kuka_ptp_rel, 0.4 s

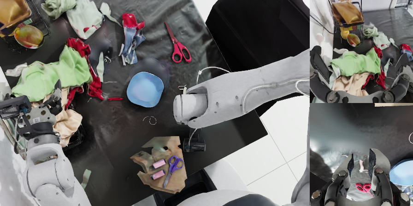R joints 14 -60 -36 -110 -66 -56 25, 309 -116 63, -4 -1 -100, 43 90 -2, 27. L joints 71 -82 -92 -118 74 -5 -52, 557 238 320, 95 -16 -26, -16 -99 1, 121. Camera 302 11 1107, 9 -5 -99, -45 -89 0

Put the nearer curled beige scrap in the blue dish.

R: PTP_REL {A1 6.79, A2 -0.46, A3 -8.42, A4 0.55, A5 -19.10, A6 4.03, A7 -19.89}
R: GRIP(26.9)
